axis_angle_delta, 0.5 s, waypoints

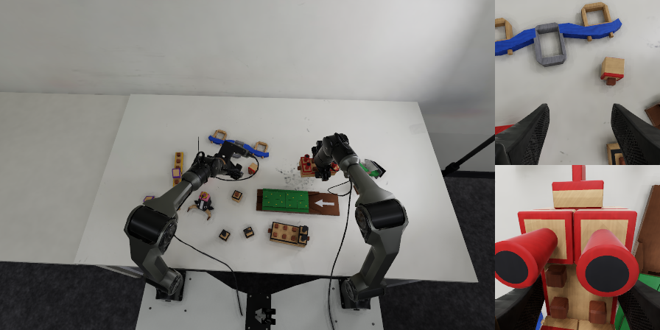R 412 -201 103, 19 2 -98, -98 -10 -19, 66. L 403 123 104, 48 -25 -84, -47 -88 0, 60. Camera -81 34 996, 48 3 -88, 4 -100 -1

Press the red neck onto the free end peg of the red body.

right position: 0.4 -0.2 1.3; rotation: -0.06 -0.96 0.26 1.9; gripper: 2.5
left position: 0.8 -5.4 -3.3; rotation: -0.10 -0.15 -0.98 5.8; gripper: 5.9
